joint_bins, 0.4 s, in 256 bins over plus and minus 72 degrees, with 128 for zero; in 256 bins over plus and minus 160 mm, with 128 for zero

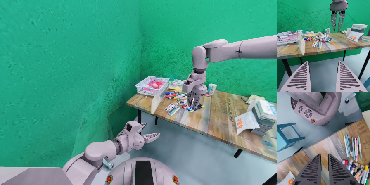R joints 20 -48 -116 -80 4 0 77, 340 -316 154, 7 -12 -99, 87 50 0, 23. L joints 108 20 16 -130 -3 29 -24, 208 -45 85, 66 -67 -34, -71 -70 0, 90. Base. Camera -238 26 589, 87 0 -50, 0 -100 0

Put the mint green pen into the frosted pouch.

128 128 128 128 128 128 128 48 128 128 128 128 128 128 128 191 142 122 131
